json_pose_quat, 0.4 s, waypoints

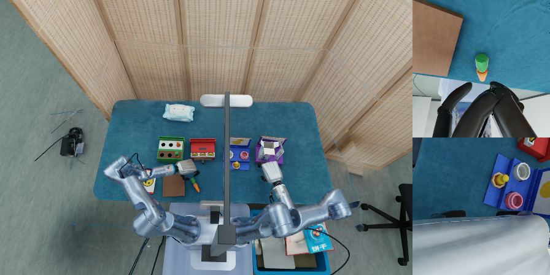R 303 -246 171, 24 44 -87, 89 27 38, 42, tips -10 94 120, -25 126 143, -25 80 84, -39 82 69, -57 80 62. L 298 123 55, -54 -34 -77, 48 -87 5, 27, tips 26 94 114, 56 115 139, 46 80 85, 53 84 62, 67 80 48. Camera -134 30 1366, 47 1 -88, 3 -100 0
{"right": {"position": [0.303, -0.246, 0.171], "rotation": [0.028, -0.548, -0.796, -0.256], "gripper": 0.042, "thumb": [-0.010, 0.094, 0.120], "index": [-0.025, 0.126, 0.143], "middle": [-0.025, 0.080, 0.084], "ring": [-0.039, 0.082, 0.069], "little": [-0.057, 0.080, 0.062]}, "left": {"position": [0.298, 0.123, 0.055], "rotation": [0.106, 0.913, 0.228, -0.322], "gripper": 0.027, "thumb": [0.026, 0.094, 0.114], "index": [0.056, 0.115, 0.139], "middle": [0.046, 0.080, 0.085], "ring": [0.053, 0.084, 0.062], "little": [0.067, 0.080, 0.048]}}

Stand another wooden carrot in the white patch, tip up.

{"right": {"position": [0.304, -0.247, 0.171], "rotation": [0.028, -0.547, -0.797, -0.256], "gripper": 0.041, "thumb": [-0.010, 0.093, 0.120], "index": [-0.025, 0.127, 0.143]}, "left": {"position": [0.265, 0.110, 0.059], "rotation": [0.102, 0.954, 0.260, -0.111], "gripper": 0.032, "thumb": [0.026, 0.094, 0.113], "index": [0.056, 0.114, 0.139]}}
